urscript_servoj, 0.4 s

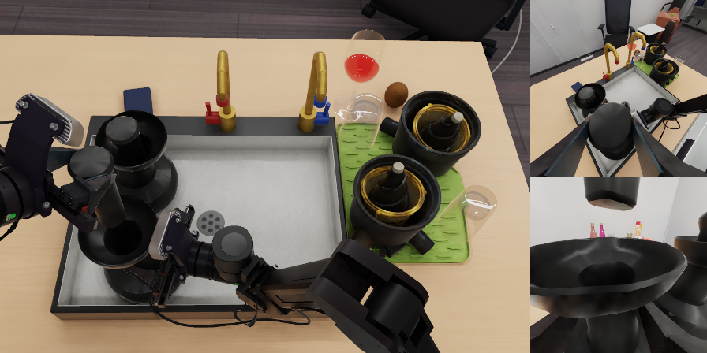R joints 53 131 67 64 -24 -3, 295 203 103, 22 98 -2, 98 -22 1, 69. L joints -3 64 80 -53 28 21, 306 208 336, 66 -50 -55, -61 -80 -1, 55. Camera -5 8 853, 50 -3 -87, -1 -100 3
servoj([0.9173, 2.2944, 1.1627, 1.1182, -0.4265, -0.0570]) # right
rq_move(55) # right
servoj([-0.0532, 1.1143, 1.4007, -0.9290, 0.4880, 0.3719]) # left
rq_move(95) # left

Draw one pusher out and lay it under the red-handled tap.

servoj([0.9169, 2.3001, 1.1603, 1.1131, -0.4281, -0.0507]) # right
rq_move(0) # right
servoj([-0.2210, 1.2148, 1.5787, -1.0352, 0.3503, 0.5522]) # left
rq_move(213) # left
